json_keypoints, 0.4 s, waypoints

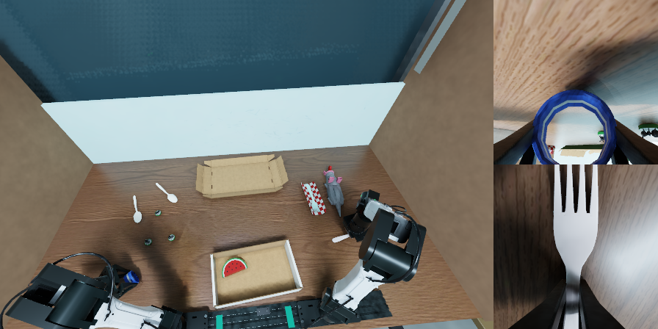R 251 -439 13, 1 -9 -100, -98 -18 0, 9. L 155 438 35, 32 -52 -79, 81 59 -6, 52. Camera -45 9 872, 65 -4 -76, -8 -100 -2
{"right": {"points": [249.3, -428.7, 133.0, 265.4, -436.8, 13.5, 236.5, -442.1, 13.5]}, "left": {"points": [116.6, 500.2, 130.5, 183.8, 459.0, 33.1, 125.6, 416.8, 37.4]}}

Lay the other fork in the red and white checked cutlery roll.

{"right": {"points": [246.5, -428.7, 133.3, 251.2, -431.8, 13.0, 231.6, -435.5, 14.0]}, "left": {"points": [119.0, 506.9, 161.5, 170.1, 458.6, 63.0, 145.3, 440.8, 63.6]}}
